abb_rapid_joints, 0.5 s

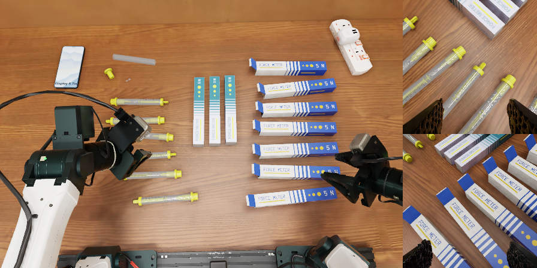R joints -42 69 52 -80 -49 -91, 200 -262 185, 45 61 -65, 74 -66 -11, 60. L joints 0 68 51 -49 27 41, 264 176 160, 36 -45 -82, -73 -68 5, 51. Camera 68 26 801, 34 0 -94, -3 -100 -1
T_ROB_R: MoveAbsJ [-42.1,69.3,52.2,-79.8,-48.6,-91.4], vmax, fine, tool0;
T_ROB_R: g_MoveTo 59.7;
T_ROB_L: MoveAbsJ [0.5,68.3,50.5,-48.8,27.0,41.4], vmax, fine, tool0;
T_ROB_L: g_MoveTo 50.5;

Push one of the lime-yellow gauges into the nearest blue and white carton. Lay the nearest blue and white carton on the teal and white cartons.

T_ROB_R: MoveAbsJ [-35.6,72.9,60.8,-86.6,-34.9,-106.4], vmax, fine, tool0;
T_ROB_R: g_MoveTo 58.7;
T_ROB_L: MoveAbsJ [-9.0,82.8,68.5,-62.3,18.0,52.6], vmax, fine, tool0;
T_ROB_L: g_MoveTo 49.1;
